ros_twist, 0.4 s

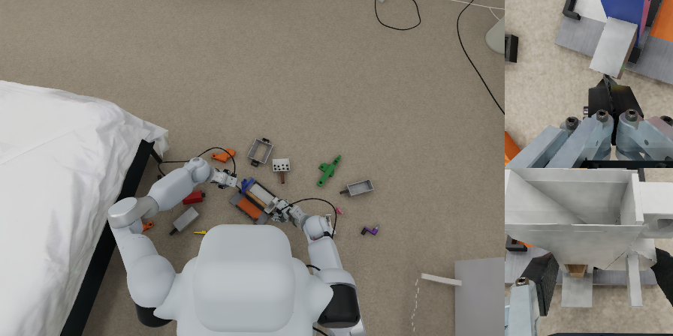R 365 -108 68, 44 55 -70, 78 -63 0, 69. L 479 71 72, 8 -49 -87, -92 30 -26, 0. Camera 43 -14 1495, 34 0 -94, 1 -100 0

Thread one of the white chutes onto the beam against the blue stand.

right_twist: {linear: {x: 0.051, y: 0.063, z: 0.001}, angular: {x: 0.01, y: -0.02, z: 0.00}}
right_gripper: {position: 0.056}
left_twist: {linear: {x: 0.001, y: 0.002, z: -0.002}, angular: {x: 0.00, y: 0.01, z: -0.01}}
left_gripper: {position: 0.000}
